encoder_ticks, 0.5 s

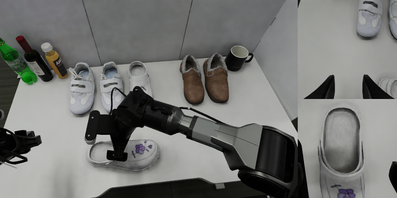R joints 60 121 -104 8 62 -29, 232 129 166, 4 34 -94, 100 -10 0, 101. L joints 24 48 -41 -15 51 22, 228 355 251, 61 6 -79, 11 -99 1, 32. Camera 26 43 712, 53 -5 -84, -9 -100 0
2732,3422,867,2136,2756,1714,101,2316,2598,1577,1876,2625,2302,32

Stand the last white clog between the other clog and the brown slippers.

2738,3455,952,2153,2642,1692,101,2316,2598,1577,1876,2625,2302,32
